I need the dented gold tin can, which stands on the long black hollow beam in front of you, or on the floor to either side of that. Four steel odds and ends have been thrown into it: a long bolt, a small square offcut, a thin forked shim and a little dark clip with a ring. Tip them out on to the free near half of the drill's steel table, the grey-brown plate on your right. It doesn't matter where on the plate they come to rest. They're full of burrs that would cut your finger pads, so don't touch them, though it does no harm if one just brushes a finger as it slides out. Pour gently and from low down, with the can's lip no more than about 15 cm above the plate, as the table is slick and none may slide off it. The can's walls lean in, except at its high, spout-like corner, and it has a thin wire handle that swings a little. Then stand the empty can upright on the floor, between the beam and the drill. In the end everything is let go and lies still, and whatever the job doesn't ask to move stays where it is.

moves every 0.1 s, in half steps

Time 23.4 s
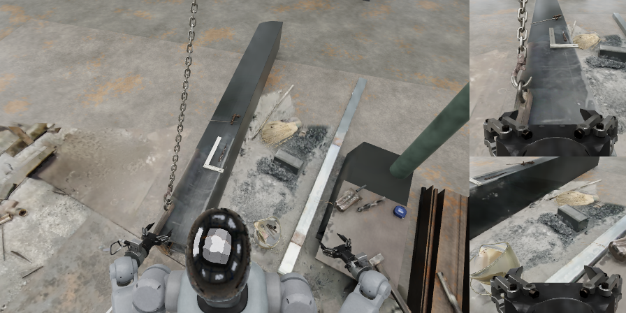C555 R612808347476558578595497532097e574784221 L417808363528556578595499467096e422776218

R489504513499494494460
R480508528499486488460
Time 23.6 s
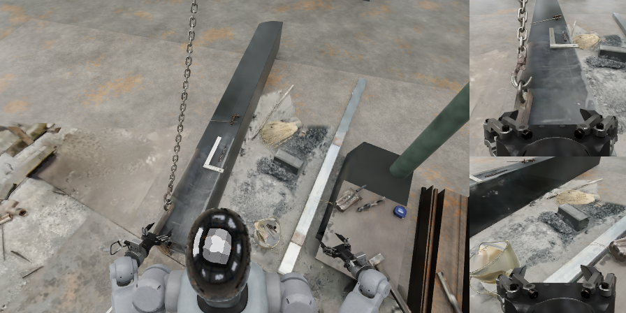C555 R611809349475559577594495534077e576784221 L417808363528556578595499467096e422776218

R463510542499478482462e551478506
R459512548496474478481e564472508
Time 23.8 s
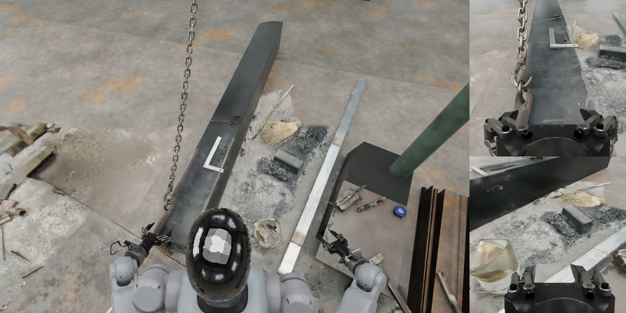C555 R608810353474561575590488541053e581782222 L417808363528556578595499467096e422776218

R450514548493470479492
R453510551495470479500
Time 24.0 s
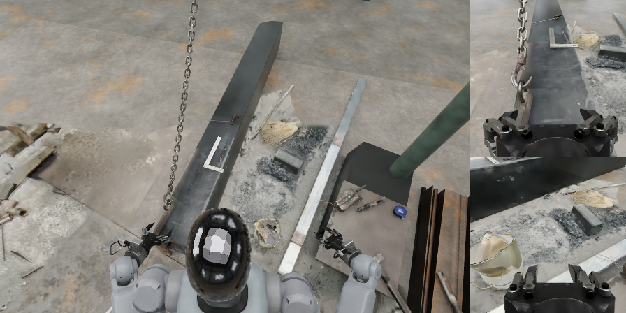C555 R605812357472564571586484548049e586780223 L417808363528556578595499467096e422776218

R451508552495468479500
R451510550493468479500
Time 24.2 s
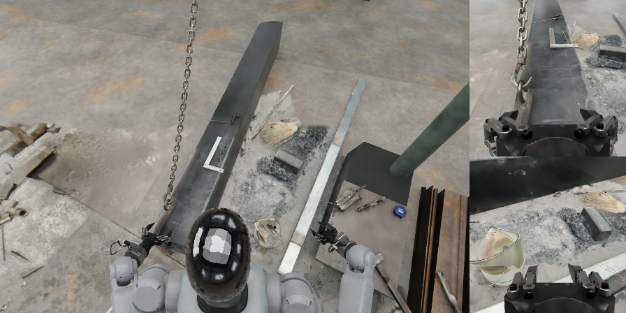C555 R600812362470568567579479557048e593778228 L417808363528556578595499467096e422776218

R450510548493468479500
R452512545493468479500
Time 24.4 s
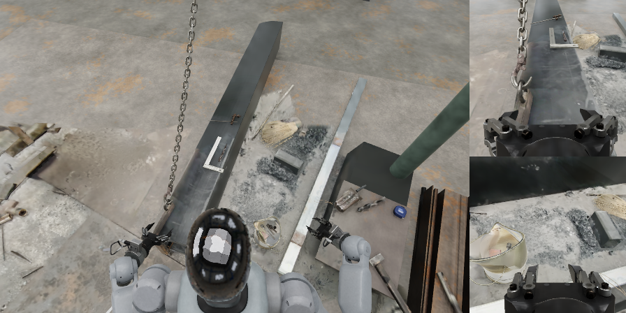C555 R594814368467573561568474568048e602775235 L417808363528556578595499467096e422776218

R453512543493468479500e578458565
R453512541492470477500e576452569
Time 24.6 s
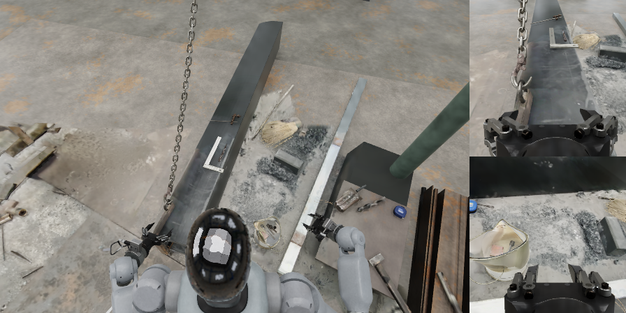C555 R591814371467575557561472574048e608772240 L417808363528556578595499467096e422776218

R451514535492470477500
R450514531494468477500
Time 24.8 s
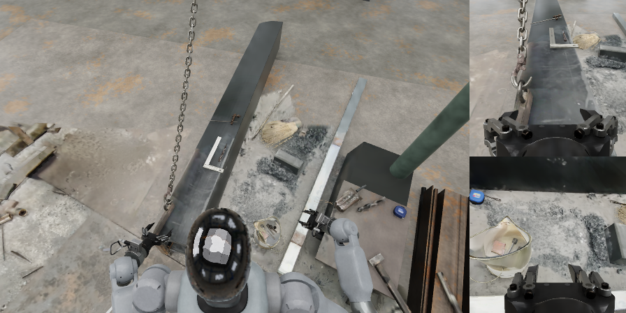C555 R585815376467580550548468582048e616767249 L417808363528556578595499467096e422776218

R453518526494468477500
R454518522494468477500
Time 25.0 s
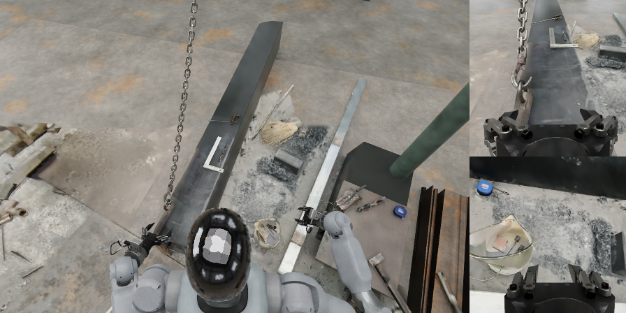C555 R581816379468582547539466586048e620764255 L417808363528556578595499467096e422776218

R454520514496470476500
R454522508498470476500
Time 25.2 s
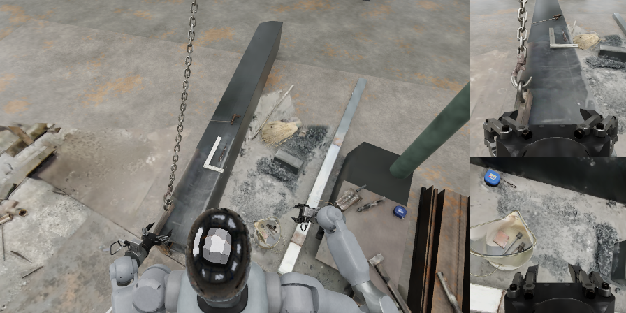C555 R576818381472586542524463590048e624760263 L417808363528556578595499467096e422776218

R449524503498470476500
R451524500498470476500
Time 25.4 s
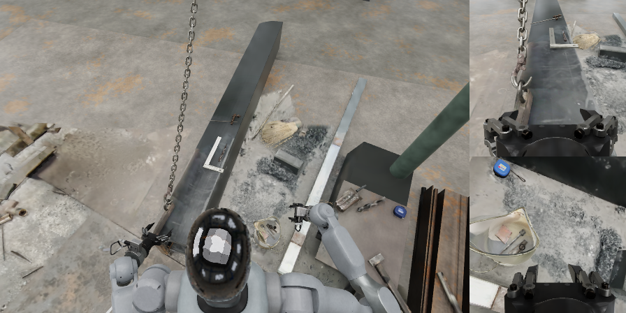C555 R572820382476589540511462592048e625760269 L417808363528556578595499467096e422776218

R449528494496470476500
R449532492496472478500
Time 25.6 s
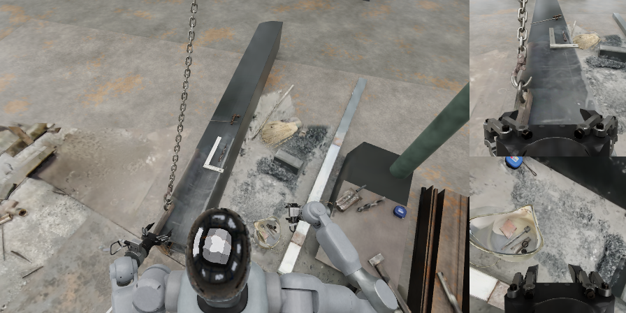C555 R568822382481591537498462593048e624761275 L417808363528556578595499467096e422776218

R449536492497474480500
R454536491496480483500
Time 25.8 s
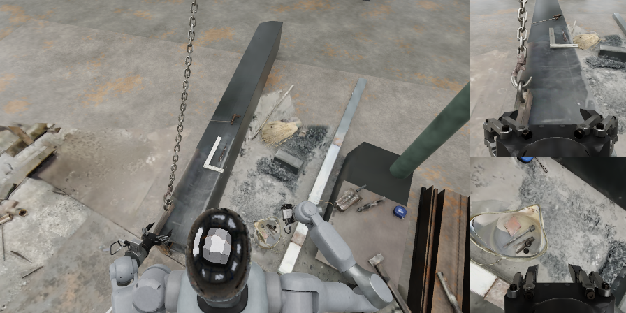C555 R565825382484592535490463592048e623763278 L417808363528556578595499467096e422776218

R459530494497484486500
R474516494497490495500e501494527
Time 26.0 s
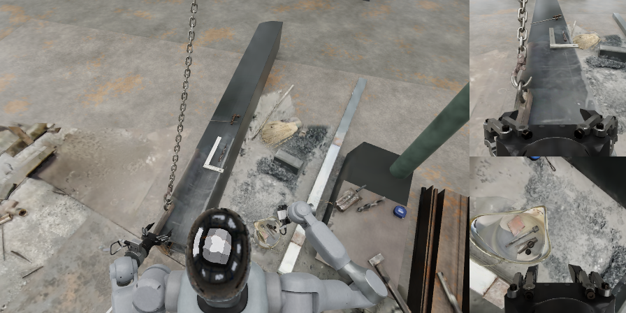C555 R561828381487594533482465592048e622765282 L417808363528556578595499467096e422776218

R481514497497494497500e503490526
R494518501498498492500
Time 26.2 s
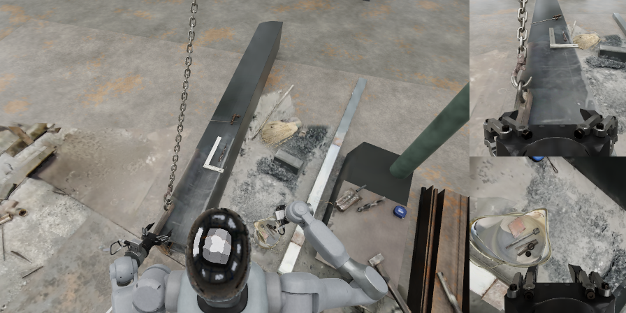C555 R560829382488594533480465592048e622764284 L417808363528556578595499467096e422776218

R487522497496498493500
R485516498495498497500
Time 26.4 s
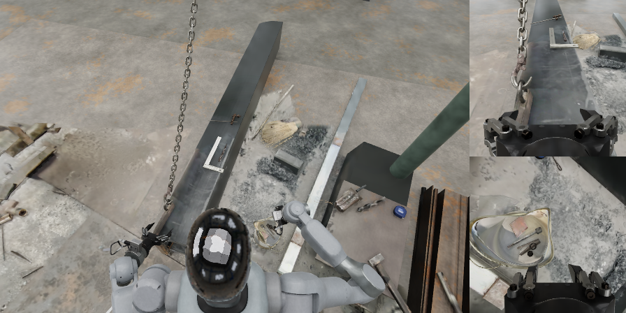C555 R558831381490595531478468592048e621765287 L417808363528556578595499467096e422776218

R485512500498498499500e499494521
R490510502499500496500e503490520
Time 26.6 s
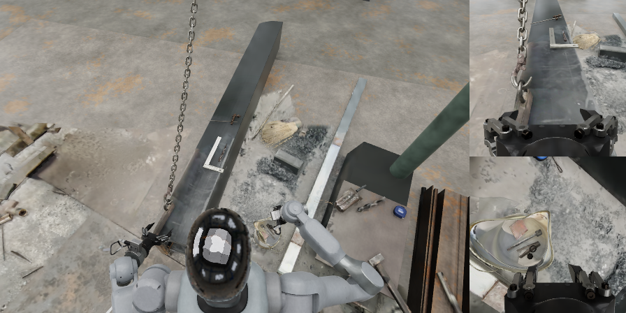C555 R557832382491595531478468592048e621765288 L417808363528556578595499467096e422776218

R495510497497498495500
R495510497
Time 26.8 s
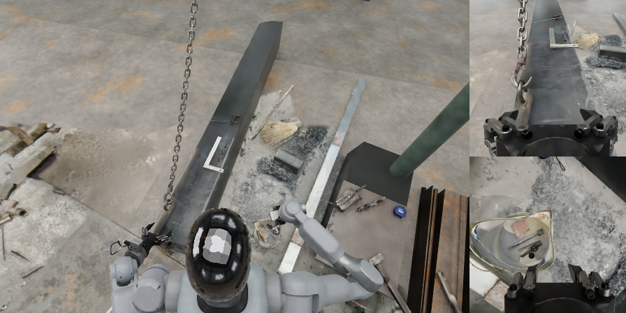C555 R557833381492595529477469592048e621765290 L417808363528556578595499467096e422776218

R492510500
R494508501500500498500
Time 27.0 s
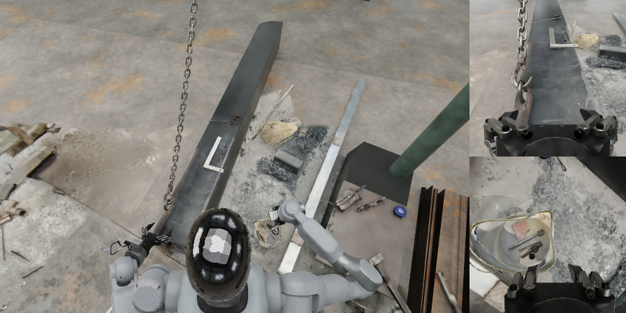C555 R556834381492595529477470592048e620765291 L417808363528556578595499467096e422776218

R496504501e503492512
Re504488509
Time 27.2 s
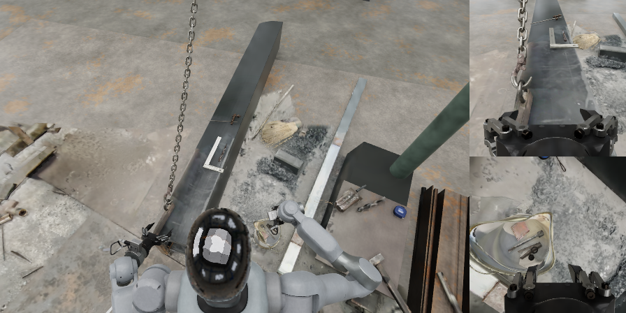C555 R556834382493595529477470592048e620765291 L417808363528556578595499467096e422776218

hold
hold
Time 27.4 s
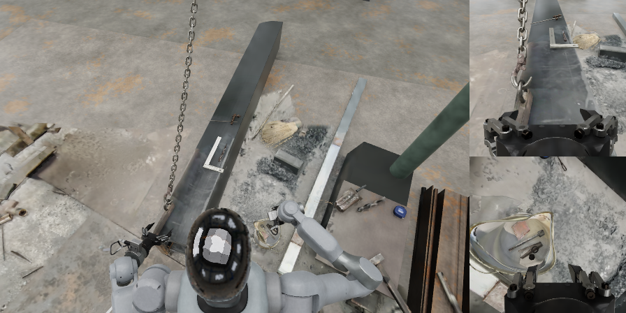C555 R556834381493595529476470592048e621764292 L417808363528556578595499467096e422776218

hold
hold
R499516504
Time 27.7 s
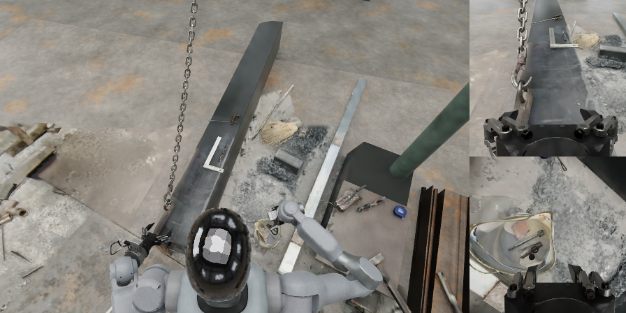C555 R556834382493595529477470592048e620764292 L417808363528556578595499467096e422776218

R494532510
R482550509
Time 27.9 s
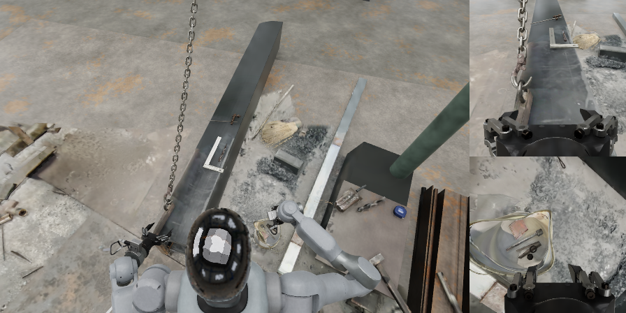C555 R556836383493595530477469592048e620765292 L417808363528556578595499467096e422776218

R473560507
R468566506
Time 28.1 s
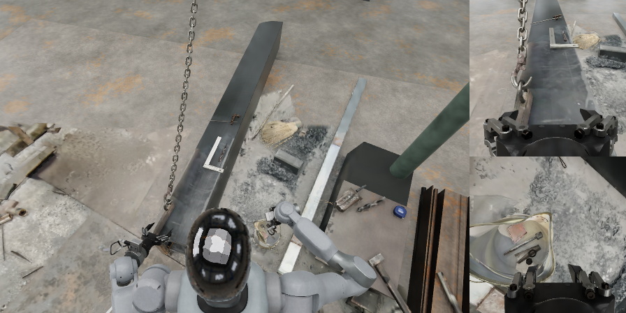C555 R553844385493595530477469592048e617769294 L417808363528556578595499467096e422776218

R469564508
R476566510
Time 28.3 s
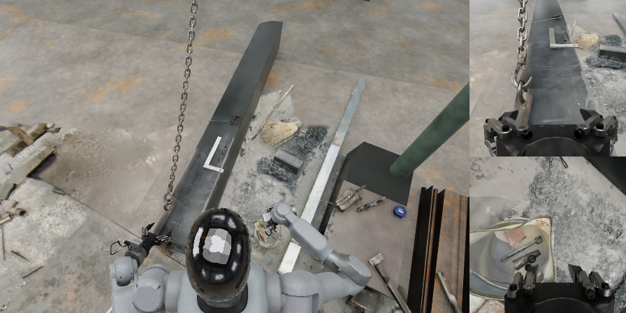C555 R551850386493595530477469592048e614772295 L417808363528556578595499467096e422776218

R482566511
R488568511
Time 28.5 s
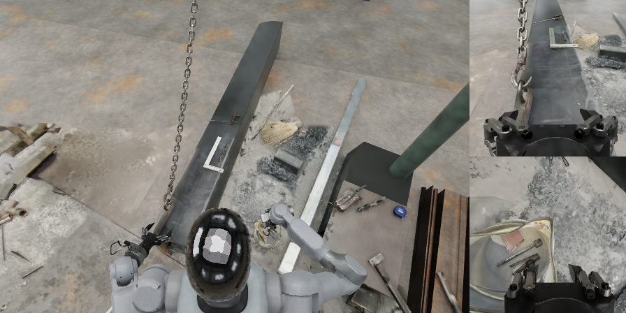C555 R550856388493595530477469592048e612775296 L417808363528556578595499467096e422776218

R489568513
R491568515498500499494
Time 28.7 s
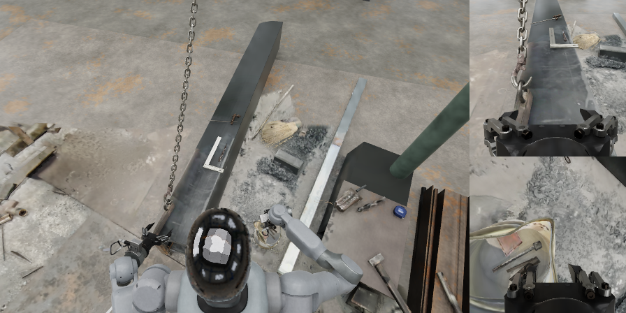C555 R549862390493595530477470592048e609777297 L417808363528556578595499467096e422776218

R491568515498500499494
R490556511498498500484e467534498
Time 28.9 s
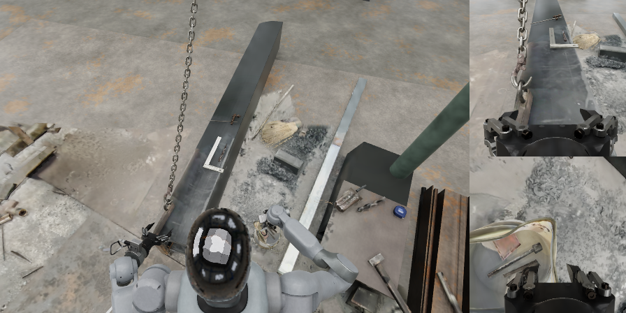C555 R549869391494595529476470592042e606780298 L417808363528556578595499467096e422776218

R494546508498498500487e470530495
R495524503499502502461
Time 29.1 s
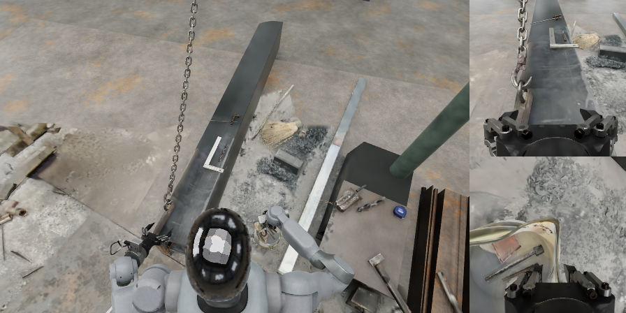C555 R548872392494596529476471593027e604783297 L417808363528556578595499467096e422776218

R497506503500500502467
R496500501500500500480
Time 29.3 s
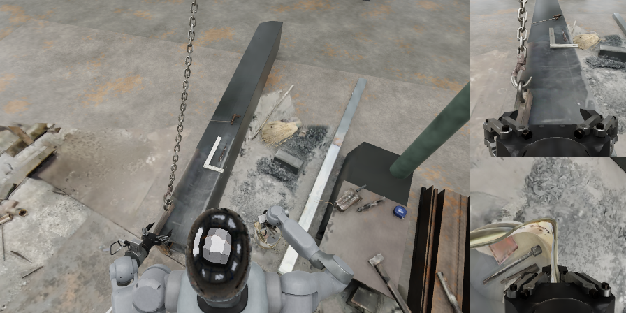C555 R548873392493595529476470592009e603783297 L417808363528556578595499467096e422776218

R497502497500500500491
R497502497500500500491
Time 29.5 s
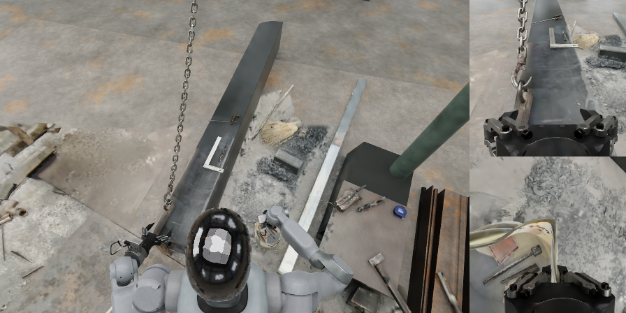C555 R548873393493595529477470593009e603783297 L417808363528556578595499467096e422776218

R497502497500500500491
R497472497
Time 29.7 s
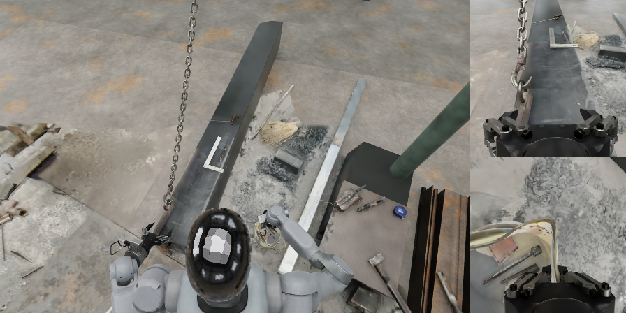C555 R548872392493596529477471593009e604783297 L417808363528556578595499467096e422776218

R497440497
R512400514507500502491
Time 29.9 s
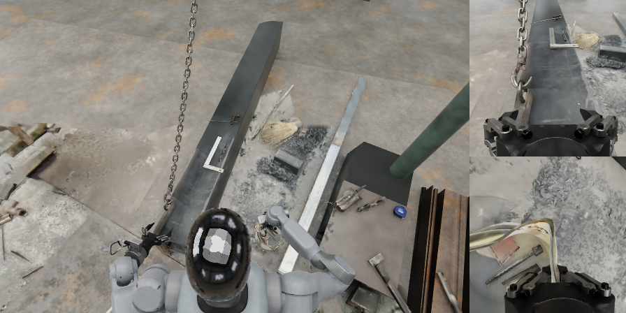C555 R548868389493596526476473593009e606781296 L417808363528556578595499467096e422776218

R526372537518504506491
R553368544522510505491
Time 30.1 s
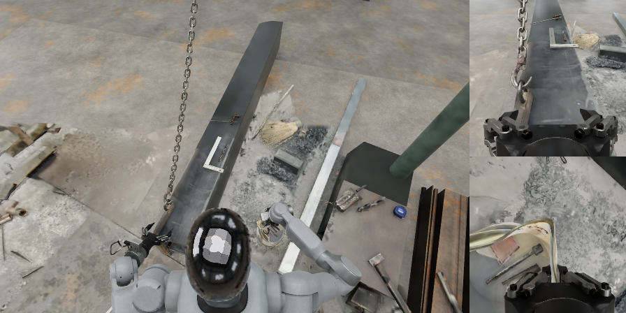C555 R550859391492595530478469593009e609778296 L417808363528556578595499467096e422776218

R564378539522510505491
R573390535521512503491e537468458
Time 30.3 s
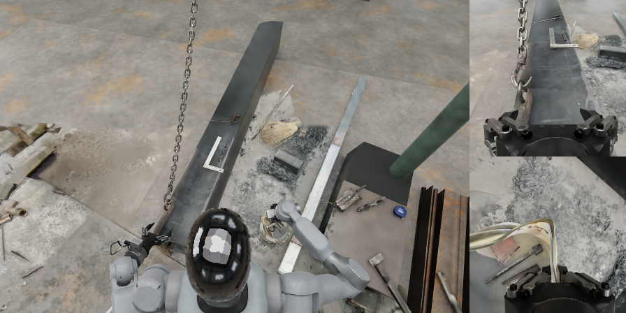C555 R557846394492593537483462591009e614773291 L417808363528556578595499467096e422776218

R578392538521514503491e531472459
R580392539519514503491
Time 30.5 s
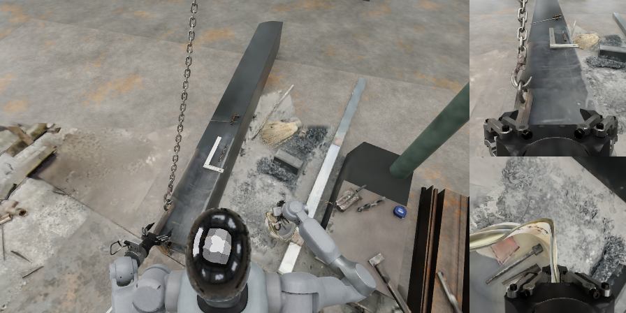C555 R564838396492591542488458590009e617771287 L417808363528556578595499467096e422776218

R582390539519514501491
R590392539520516499491
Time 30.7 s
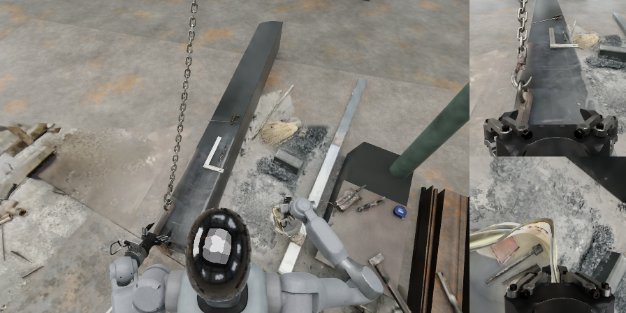C555 R572829398494588546493453588009e620766284 L417808363528556578595499467096e422776218

R592394536518516499491
R593396534518516497492e520470474
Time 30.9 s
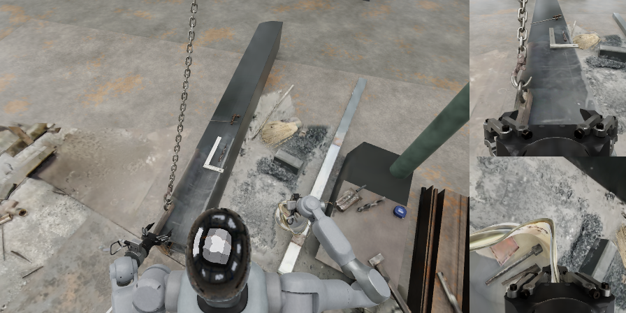C555 R581821400496587550498450586009e623762281 L417808363528556578595499467096e422776218

R595396533518518497492e516474475
R556428525514510498492
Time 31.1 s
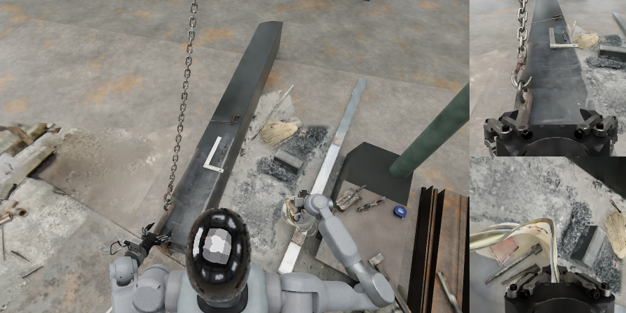C555 R589814402500584554502446584009e624760279 L417808363528556578595499467096e422776218

R523460517510504498492
R502482510
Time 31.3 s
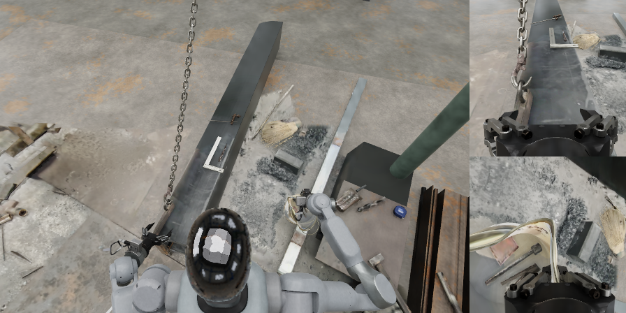C555 R590812403500584555503445584009e625760279 L417808363528556578595499467096e422776218

R501482510
R501480512
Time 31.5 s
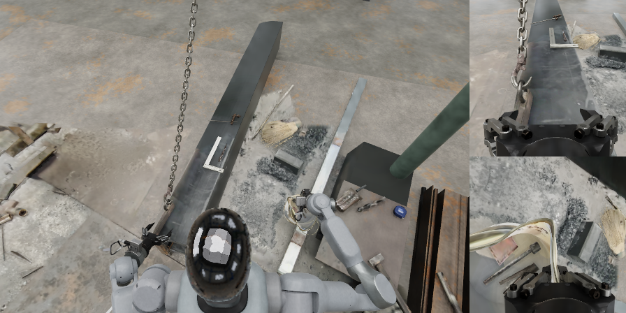C555 R590812402500584554502446584009e625760279 L417808363528556578595499467096e422776218

R501480512
R503482512
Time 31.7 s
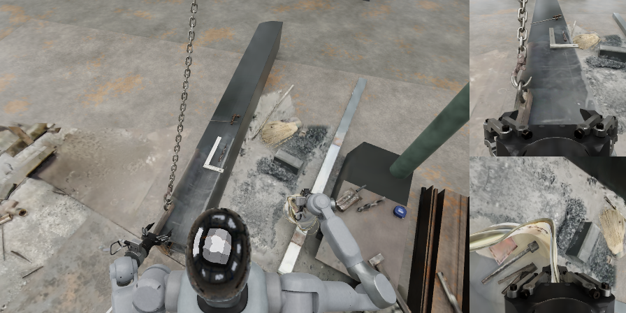C555 R590811403501583555502445583009e625760279 L417808363528556578595499467096e422776218

R502486508
R501492504
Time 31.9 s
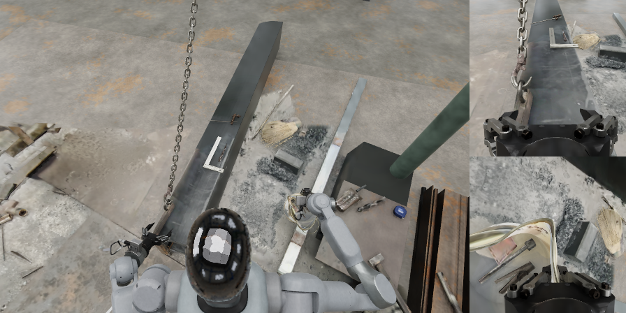C555 R590810404501583556502444583009e625760279 L417808363528556578595499467096e422776218

R501496504
R502498501
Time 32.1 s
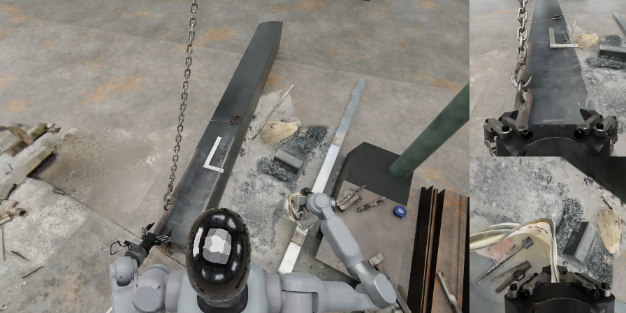C555 R590810404501583556502444583009e625760279 L417808363528556578595499467096e422776218

hold
hold
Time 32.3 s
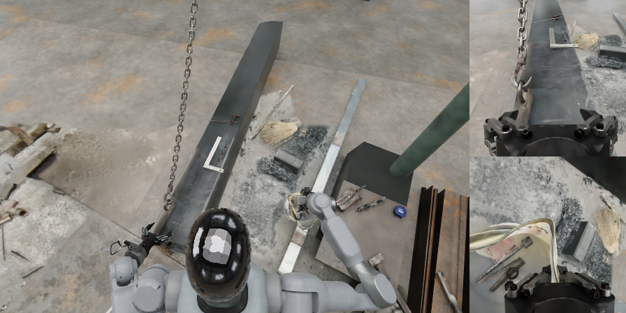C555 R590810404501582557502443582009e625759279 L417808363528556578595499467096e422776218

hold
hold
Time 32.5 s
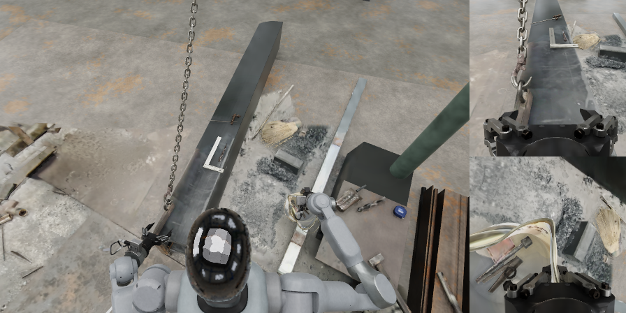C555 R590810404501583556502444583009e625759279 L417808363528556578595499467096e422776218

hold
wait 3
R523478509505504503492
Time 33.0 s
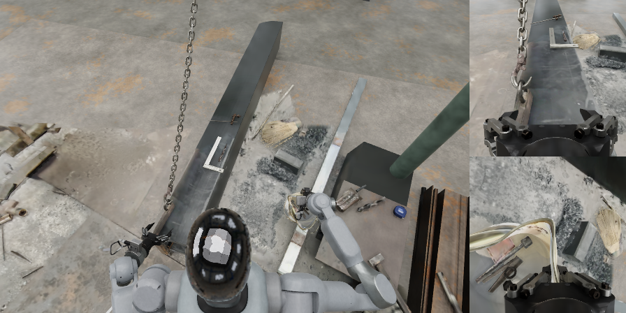C555 R591810404500583556503444582009e625759278 L417808363528556578595499467096e422776218

R545458515509508504492
R575432526517514502492
